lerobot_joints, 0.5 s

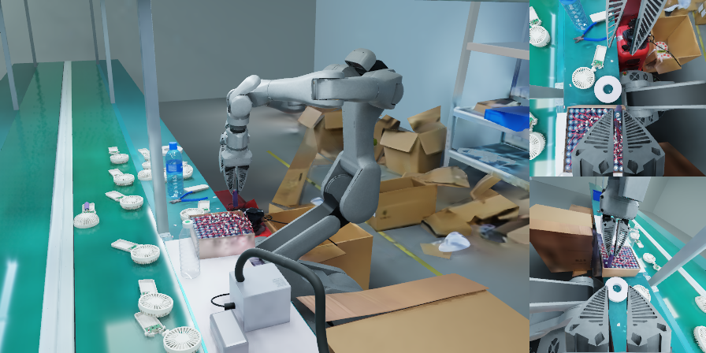R joints -89 -64 5 -130 24 -36 57, 467 -131 177, 35 66 -66, 94 -25 25, 43. L joints -17 34 103 -103 -43 56 -55, 491 23 157, 0 -21 -98, -100 8 -1, 17. Camera 966 1620 815, -32 -88 -34, -94 35 0
{"right_j1.pos": -89.0, "right_j2.pos": -63.7, "right_j3.pos": 5.5, "right_j4.pos": -129.9, "right_j5.pos": 23.7, "right_j6.pos": -35.9, "right_j7.pos": 56.6, "right_grip.pos": 36, "left_j1.pos": -16.8, "left_j2.pos": 34.5, "left_j3.pos": 103.0, "left_j4.pos": -102.8, "left_j5.pos": -43.3, "left_j6.pos": 55.5, "left_j7.pos": -54.6, "left_grip.pos": 14}

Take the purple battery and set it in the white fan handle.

{"right_j1.pos": -87.9, "right_j2.pos": -64.1, "right_j3.pos": 3.7, "right_j4.pos": -130.1, "right_j5.pos": 24.1, "right_j6.pos": -36.8, "right_j7.pos": 55.4, "right_grip.pos": 37, "left_j1.pos": -6.9, "left_j2.pos": 48.2, "left_j3.pos": 94.9, "left_j4.pos": -107.5, "left_j5.pos": -51.3, "left_j6.pos": 41.9, "left_j7.pos": -46.5, "left_grip.pos": 0}
